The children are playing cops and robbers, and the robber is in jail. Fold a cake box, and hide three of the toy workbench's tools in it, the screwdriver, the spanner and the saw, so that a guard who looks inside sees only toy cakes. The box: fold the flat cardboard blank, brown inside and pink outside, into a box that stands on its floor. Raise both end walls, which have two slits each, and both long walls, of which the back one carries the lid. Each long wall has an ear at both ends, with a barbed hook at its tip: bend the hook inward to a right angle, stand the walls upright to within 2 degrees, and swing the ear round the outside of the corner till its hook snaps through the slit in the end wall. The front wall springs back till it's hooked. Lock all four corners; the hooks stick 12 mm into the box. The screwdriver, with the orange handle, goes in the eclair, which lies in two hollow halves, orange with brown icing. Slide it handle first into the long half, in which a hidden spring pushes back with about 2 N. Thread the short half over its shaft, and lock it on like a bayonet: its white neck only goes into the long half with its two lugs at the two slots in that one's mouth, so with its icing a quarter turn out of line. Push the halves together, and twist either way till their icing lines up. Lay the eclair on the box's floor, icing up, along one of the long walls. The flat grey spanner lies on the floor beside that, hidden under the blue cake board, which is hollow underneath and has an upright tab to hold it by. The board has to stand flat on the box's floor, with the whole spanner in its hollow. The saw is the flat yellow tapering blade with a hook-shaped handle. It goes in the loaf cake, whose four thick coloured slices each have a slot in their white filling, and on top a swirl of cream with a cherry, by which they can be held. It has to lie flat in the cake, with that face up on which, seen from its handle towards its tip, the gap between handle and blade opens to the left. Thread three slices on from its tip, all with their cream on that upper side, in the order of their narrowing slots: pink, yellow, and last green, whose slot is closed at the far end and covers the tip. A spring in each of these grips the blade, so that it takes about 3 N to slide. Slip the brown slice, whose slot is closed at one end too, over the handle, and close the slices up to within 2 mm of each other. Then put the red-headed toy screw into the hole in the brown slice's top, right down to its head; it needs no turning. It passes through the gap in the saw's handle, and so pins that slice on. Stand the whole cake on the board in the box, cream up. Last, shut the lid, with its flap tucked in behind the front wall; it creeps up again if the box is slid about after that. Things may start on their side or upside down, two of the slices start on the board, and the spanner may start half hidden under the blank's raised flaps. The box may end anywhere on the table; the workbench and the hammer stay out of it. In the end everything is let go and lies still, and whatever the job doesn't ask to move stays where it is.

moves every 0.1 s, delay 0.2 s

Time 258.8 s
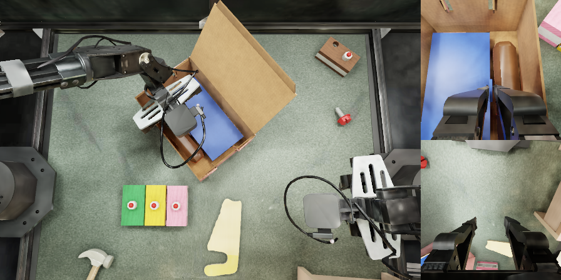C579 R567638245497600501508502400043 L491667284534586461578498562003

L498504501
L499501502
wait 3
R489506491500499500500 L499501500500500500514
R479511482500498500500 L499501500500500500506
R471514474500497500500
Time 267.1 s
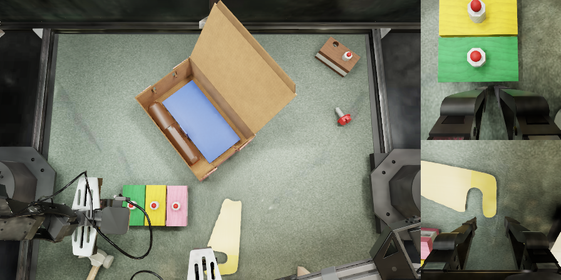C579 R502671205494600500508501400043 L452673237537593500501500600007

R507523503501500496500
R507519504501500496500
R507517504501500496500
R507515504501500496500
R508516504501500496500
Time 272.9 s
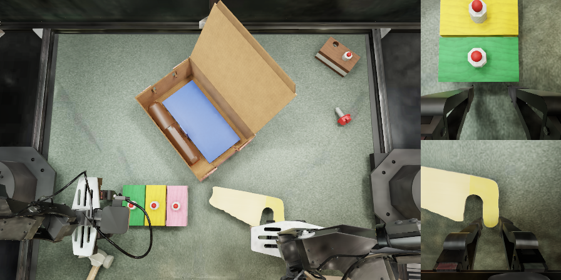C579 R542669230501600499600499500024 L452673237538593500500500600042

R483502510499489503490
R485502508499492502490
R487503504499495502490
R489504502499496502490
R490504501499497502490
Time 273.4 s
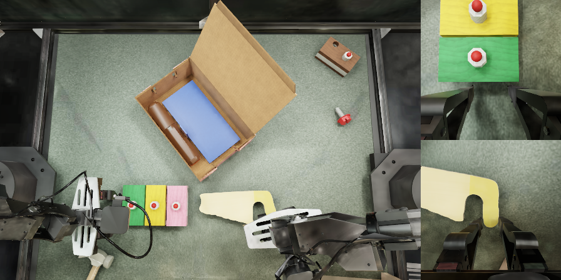C579 R539670234501600499598499521024 L452673237538593500500500600042

R490503502499498502490
R490503501499498502490
R492503500
R492501500
R493499499
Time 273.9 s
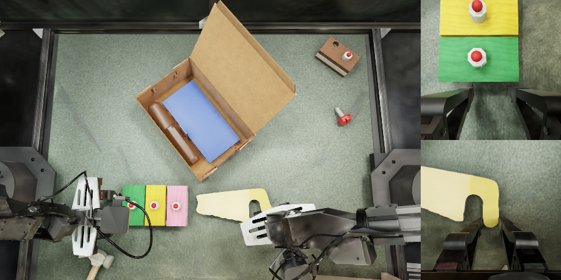C579 R537674236500600499597500526024 L452673237538593500500500600042

R493498499
R493497498
R493497499
R494496499
R495497499
R496498498
R497498499
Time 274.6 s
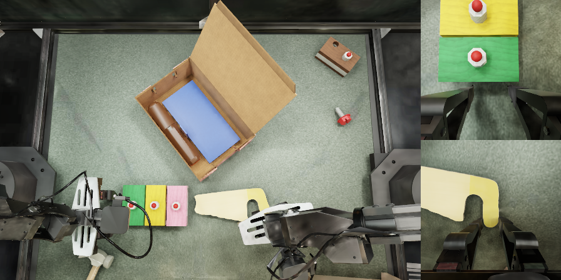C579 R536674236500600498596501526024 L452673237538593500500500600042

hold
hold
hold
R497500500
R494500501
R493501501500501501490
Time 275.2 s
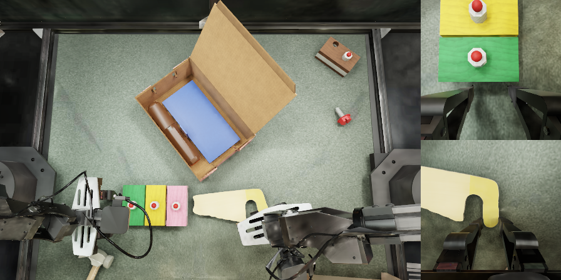C579 R535673236499600498597502526024 L452673237538593500500500600042

R494501500499501501490
R495501500
R495500500
R495500500
R496501500
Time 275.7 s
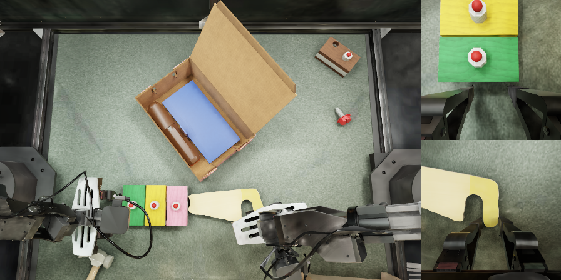C579 R532673236498600497597503525024 L452673237538593500500500600042

R496501500500500499490
R496501501
R496500501
R496500500
R495500499
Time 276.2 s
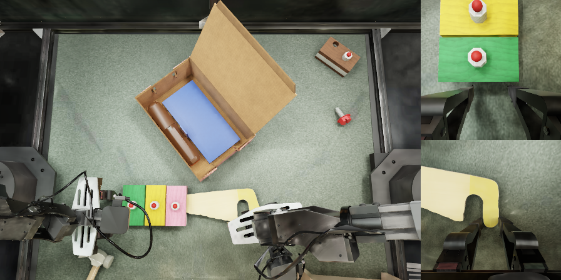C579 R530674236498600497597503525024 L452673237538593500500500600042

R494500500
R495500500
R496499500
hold
hold
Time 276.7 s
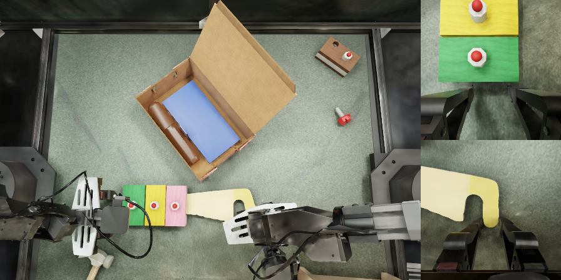C579 R528674236498600497597502525024 L452673237538593500500500600042

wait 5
R495499500
R490499502
R487499501
R486499501500500499490
R484499500
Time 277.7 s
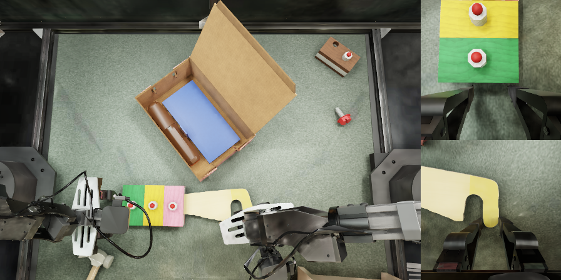C579 R526674236499600497597502525024 L452673237538593500500500600042

R482499501
R480499501
R478499500
R477499501
R477498501
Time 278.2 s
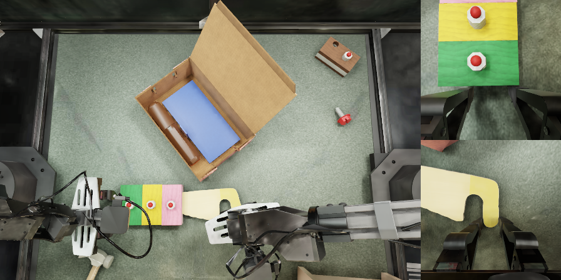C579 R519674236500600497597501525025 L452673237537593500500500600042

R478499502
R477498501
R476498500
R475498501
R474497502 L501498499
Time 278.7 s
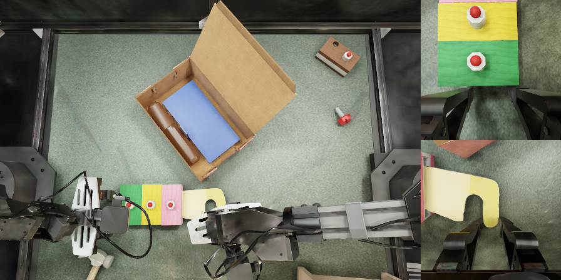C579 R510674236502600497597499525025 L452673238537593500500500600042

R476498503 L501499500
R478497503501500503490
R480497503501500504490 L501499499
R486497503500500503490 L502498499
R485497502500500503490
